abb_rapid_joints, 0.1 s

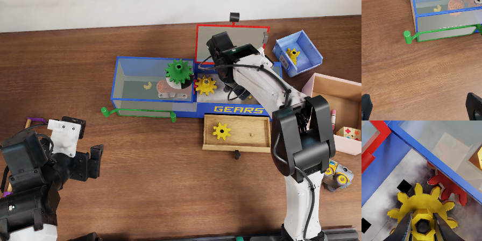R joints 18 126 100 -56 28 73, 452 -182 82, 25 -40 -88, -84 -55 1, 20. L joints 14 47 45 -48 20 21, 247 250 215, 67 -18 -72, -25 -97 1, 84. Camera 28 23 885, 37 -1 -93, -5 -100 -1
T_ROB_R: MoveAbsJ [18.4,125.7,99.7,-56.3,27.8,73.1], vmax, fine, tool0;
T_ROB_R: g_MoveTo 19.6;
T_ROB_L: MoveAbsJ [13.8,47.4,45.3,-47.5,19.7,21.3], vmax, fine, tool0;
T_ROB_L: g_MoveTo 84.5;

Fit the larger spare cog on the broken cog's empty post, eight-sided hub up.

T_ROB_R: MoveAbsJ [18.3,125.5,98.5,-55.5,27.1,73.2], vmax, fine, tool0;
T_ROB_R: g_MoveTo 7.0;
T_ROB_L: g_MoveTo 85.1;
